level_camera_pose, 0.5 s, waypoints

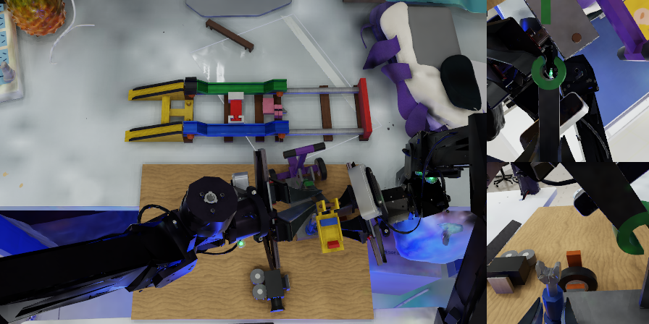R 125 790 216, -97 16 -20, -19 10 98, 11. L 107 705 231, 90 27 35, -14 -57 81, 12. Camera 855, 1 93 37, 100 -1 0
R531697304403516480481510598011 L527676308590527535486443581012

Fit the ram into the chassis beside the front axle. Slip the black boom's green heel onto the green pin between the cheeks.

R531698304403516480481510598000 L527677308590527535486443581000
